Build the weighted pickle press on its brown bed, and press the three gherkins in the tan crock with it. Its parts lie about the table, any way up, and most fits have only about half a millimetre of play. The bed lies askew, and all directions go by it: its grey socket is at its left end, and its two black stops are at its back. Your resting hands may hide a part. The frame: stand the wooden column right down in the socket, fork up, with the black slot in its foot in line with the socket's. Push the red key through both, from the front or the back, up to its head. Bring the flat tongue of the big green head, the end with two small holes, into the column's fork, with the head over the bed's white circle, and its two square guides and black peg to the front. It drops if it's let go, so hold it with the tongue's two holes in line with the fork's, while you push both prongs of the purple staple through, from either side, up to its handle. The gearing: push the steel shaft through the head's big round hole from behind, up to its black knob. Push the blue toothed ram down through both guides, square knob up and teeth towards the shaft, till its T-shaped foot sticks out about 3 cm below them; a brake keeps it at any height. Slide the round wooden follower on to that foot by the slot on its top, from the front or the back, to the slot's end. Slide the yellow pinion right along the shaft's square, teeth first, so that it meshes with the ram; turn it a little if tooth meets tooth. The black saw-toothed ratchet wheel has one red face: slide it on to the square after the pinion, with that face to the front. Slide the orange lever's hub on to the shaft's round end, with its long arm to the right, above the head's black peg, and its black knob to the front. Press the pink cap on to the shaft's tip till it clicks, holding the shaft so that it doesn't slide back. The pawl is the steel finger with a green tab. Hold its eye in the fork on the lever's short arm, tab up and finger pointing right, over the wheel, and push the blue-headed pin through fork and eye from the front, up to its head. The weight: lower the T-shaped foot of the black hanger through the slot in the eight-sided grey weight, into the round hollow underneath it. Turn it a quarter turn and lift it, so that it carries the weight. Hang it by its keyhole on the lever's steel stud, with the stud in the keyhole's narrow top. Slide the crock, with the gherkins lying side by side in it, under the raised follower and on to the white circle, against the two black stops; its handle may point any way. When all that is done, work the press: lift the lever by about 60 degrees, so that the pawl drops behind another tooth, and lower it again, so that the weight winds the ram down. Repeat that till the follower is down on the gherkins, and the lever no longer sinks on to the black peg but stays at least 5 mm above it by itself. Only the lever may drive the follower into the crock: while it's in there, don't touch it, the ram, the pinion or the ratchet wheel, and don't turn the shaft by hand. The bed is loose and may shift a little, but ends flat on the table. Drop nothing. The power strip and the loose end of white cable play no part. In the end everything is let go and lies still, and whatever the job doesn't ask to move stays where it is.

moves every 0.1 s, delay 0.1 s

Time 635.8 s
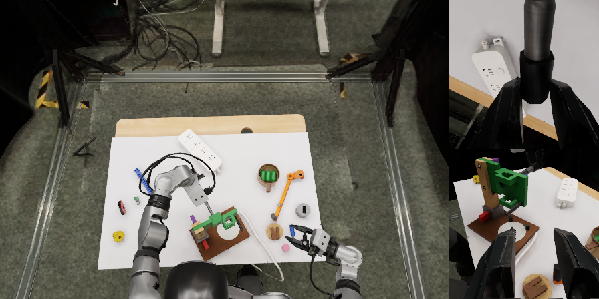C568 R546745282413524543544500590031e569712227 L473762327511597522414520453022e451713276

L506491505502500497490
L507491505503501497490
L506490506503500497490
L506491505503500497490
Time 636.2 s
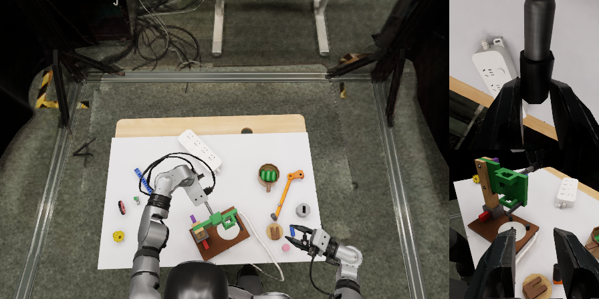C568 R547745282413524543544500590031e569712227 L473762327511597522414520453022e451713276

L506491505502500498490
L506491505502500498490
L505491505502500498490
L506491505502501497490
